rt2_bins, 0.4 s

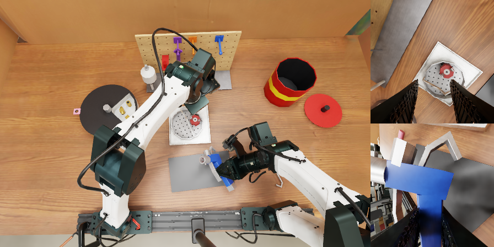R 155 -90 63, -12 72 -69, 38 -61 -70, 28. L 385 -4 126, 19 -12 -97, -82 -56 -10, 49. Camera 68 26 801, 34 0 -94, -3 -100 -1

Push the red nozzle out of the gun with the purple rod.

0 128 128 128 128 128 128 255 147 136 135 101 93 165 137
